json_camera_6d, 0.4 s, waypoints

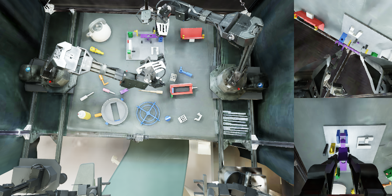R 57 -359 1007, -26 18 95, -1 98 -19, 21. L 43 -221 962, 26 -66 70, -84 19 50, 64. Camera 1016, 0 -18 -98
{"right": {"position": [0.057, -0.359, 1.007], "rotation": [0.965, 0.063, 0.253, -0.013, 0.981, -0.194], "gripper": 0.021}, "left": {"position": [0.043, -0.221, 0.962], "rotation": [0.469, 0.723, 0.508, -0.843, 0.195, 0.502], "gripper": 0.064}}

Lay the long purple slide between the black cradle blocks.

{"right": {"position": [0.056, -0.360, 1.008], "rotation": [0.965, 0.061, 0.257, -0.011, 0.981, -0.192], "gripper": 0.000}, "left": {"position": [0.043, -0.220, 0.962], "rotation": [0.475, 0.723, 0.501, -0.840, 0.203, 0.504], "gripper": 0.064}}
